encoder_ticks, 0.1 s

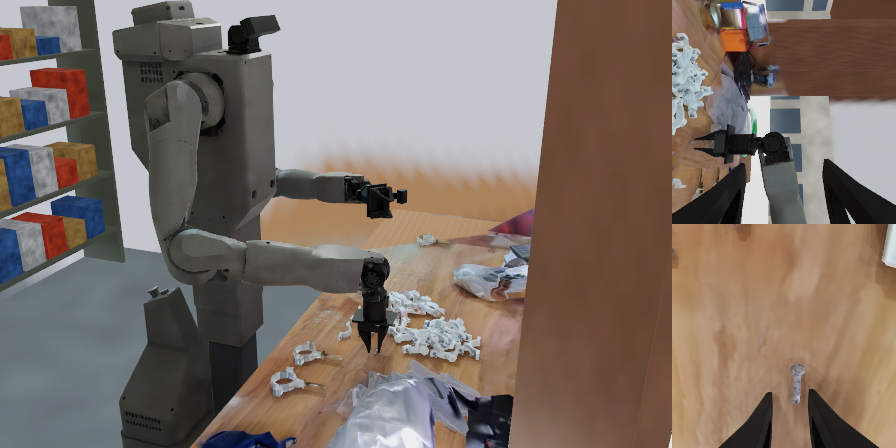R joints -29 -42 48 85 37 -24 79, 563 -257 20, 1 0 -100, 99 11 1, 22. L joints -18 27 -3 -118 118 32 -7, 484 141 257, 68 -73 0, -1 0 100, 49. Camera 971 -1650 883, -32 88 -34, 94 34 0
1719,1575,2593,3011,2470,1778,2947,22,1844,2351,2013,701,3387,2413,1967,49

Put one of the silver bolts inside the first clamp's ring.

1717,1579,2601,3000,2463,1788,2938,22,1844,2351,2013,701,3387,2413,1967,50
